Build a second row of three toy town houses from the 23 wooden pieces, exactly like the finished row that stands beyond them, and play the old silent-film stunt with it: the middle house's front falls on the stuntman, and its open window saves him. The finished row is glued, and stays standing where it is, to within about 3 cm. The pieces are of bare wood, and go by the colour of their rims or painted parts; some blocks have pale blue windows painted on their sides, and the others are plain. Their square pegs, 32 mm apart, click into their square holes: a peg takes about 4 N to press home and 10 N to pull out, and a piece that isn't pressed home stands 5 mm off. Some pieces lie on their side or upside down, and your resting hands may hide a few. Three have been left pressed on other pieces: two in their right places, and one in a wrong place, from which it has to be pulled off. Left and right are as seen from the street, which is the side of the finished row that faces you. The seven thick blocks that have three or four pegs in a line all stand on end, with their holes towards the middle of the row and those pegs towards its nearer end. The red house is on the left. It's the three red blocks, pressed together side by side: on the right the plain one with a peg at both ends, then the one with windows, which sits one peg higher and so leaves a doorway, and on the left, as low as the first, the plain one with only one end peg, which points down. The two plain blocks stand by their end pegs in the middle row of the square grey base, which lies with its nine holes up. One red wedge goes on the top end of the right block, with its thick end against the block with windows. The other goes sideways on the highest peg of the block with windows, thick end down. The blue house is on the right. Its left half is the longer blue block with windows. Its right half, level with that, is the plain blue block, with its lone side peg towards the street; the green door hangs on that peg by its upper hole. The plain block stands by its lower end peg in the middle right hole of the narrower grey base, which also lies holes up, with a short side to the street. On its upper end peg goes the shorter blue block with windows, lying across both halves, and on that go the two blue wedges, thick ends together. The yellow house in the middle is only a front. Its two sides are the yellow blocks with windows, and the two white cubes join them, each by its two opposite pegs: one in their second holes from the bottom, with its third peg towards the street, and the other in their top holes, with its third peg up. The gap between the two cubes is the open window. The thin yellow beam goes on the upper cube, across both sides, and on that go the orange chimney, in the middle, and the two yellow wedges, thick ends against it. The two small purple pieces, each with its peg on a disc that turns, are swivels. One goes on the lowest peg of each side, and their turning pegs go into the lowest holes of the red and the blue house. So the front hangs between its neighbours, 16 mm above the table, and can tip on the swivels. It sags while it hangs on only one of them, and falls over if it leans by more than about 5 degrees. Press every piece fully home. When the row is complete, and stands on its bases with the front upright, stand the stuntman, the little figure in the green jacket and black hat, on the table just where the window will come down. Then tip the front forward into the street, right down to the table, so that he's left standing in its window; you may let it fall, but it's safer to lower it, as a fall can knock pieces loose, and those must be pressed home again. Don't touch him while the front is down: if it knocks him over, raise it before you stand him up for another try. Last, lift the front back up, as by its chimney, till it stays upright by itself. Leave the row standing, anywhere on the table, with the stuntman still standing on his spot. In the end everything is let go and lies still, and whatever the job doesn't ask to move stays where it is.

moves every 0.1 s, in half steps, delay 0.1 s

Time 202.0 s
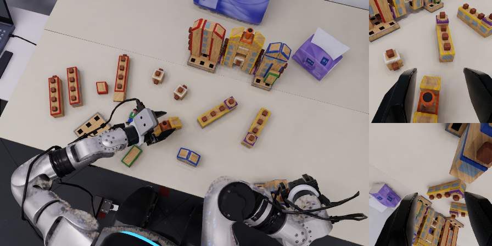C573 R565677268516587546412534467048e516625256 L488687309579542545549501413049e411659266

R531466545493472463500
R535470543493472463500
R538472541493470463500
R544478536492470461500
